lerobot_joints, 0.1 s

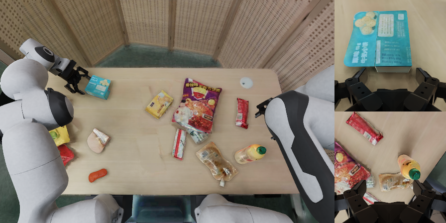R joints -5 -39 -18 -152 -10 112 2, 305 -386 304, -3 6 -100, -88 -47 0, 82. L joints 17 63 11 -64 -35 94 101, 624 418 16, -23 -57 -79, -94 33 4, 85. Camera 119 -36 924, 36 0 -93, 0 -100 0
{"right_j1.pos": -4.9, "right_j2.pos": -39.2, "right_j3.pos": -18.5, "right_j4.pos": -152.2, "right_j5.pos": -9.8, "right_j6.pos": 111.7, "right_j7.pos": 1.5, "right_grip.pos": 96, "left_j1.pos": 17.3, "left_j2.pos": 62.6, "left_j3.pos": 11.1, "left_j4.pos": -64.4, "left_j5.pos": -34.5, "left_j6.pos": 94.2, "left_j7.pos": 101.1, "left_grip.pos": 100}

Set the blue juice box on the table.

{"right_j1.pos": -5.4, "right_j2.pos": -35.9, "right_j3.pos": -14.7, "right_j4.pos": -150.3, "right_j5.pos": -9.4, "right_j6.pos": 114.8, "right_j7.pos": 11.1, "right_grip.pos": 100, "left_j1.pos": 17.3, "left_j2.pos": 59.4, "left_j3.pos": 10.7, "left_j4.pos": -69.8, "left_j5.pos": -35.7, "left_j6.pos": 97.0, "left_j7.pos": 103.5, "left_grip.pos": 84}
